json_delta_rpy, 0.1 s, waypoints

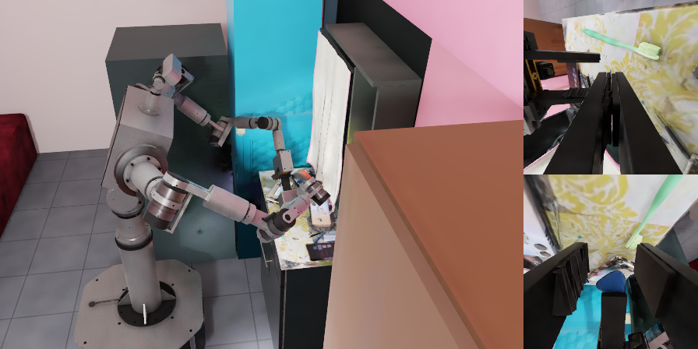R 472 4 71, -5 60 -80, -100 -10 -2, 41. L 462 61 91, 7 -70 -71, -9 70 -70, 1. Camera 138 -1490 1265, 11 82 -56, 99 -14 0

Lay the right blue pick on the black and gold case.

{"right": {"position": {"x": 12.1, "y": -21.9, "z": 0.0}, "rotation": {"roll": -8.3, "pitch": -8.1, "yaw": 11.1}, "grip": 0.55}, "left": {"position": {"x": 16.8, "y": 48.1, "z": 0.0}, "rotation": {"roll": 6.0, "pitch": 4.2, "yaw": 15.2}, "grip": 0.00}}
